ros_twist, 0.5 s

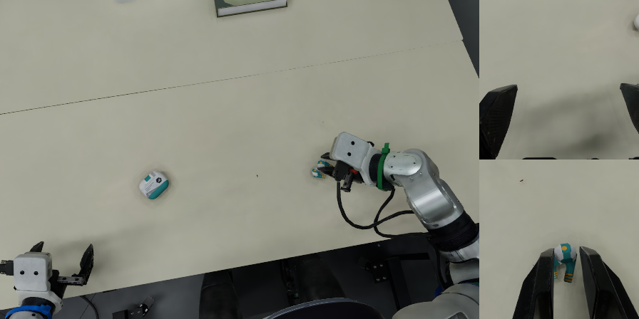R 282 -142 54, 38 59 -71, 84 -54 0, 17. L 228 355 68, 80 -18 -58, -27 -96 -7, 81. Camera 132 39 763, 26 -3 -96, -21 -98 -2

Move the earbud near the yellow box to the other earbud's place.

right_twist: {linear: {x: -0.087, y: 0.111, z: -0.004}, angular: {x: -0.01, y: 0.01, z: 0.25}}
right_gripper: {position: 0.000}
left_twist: {linear: {x: 0.000, y: 0.000, z: 0.000}, angular: {x: 0.00, y: 0.00, z: 0.00}}
left_gripper: {position: 0.081}
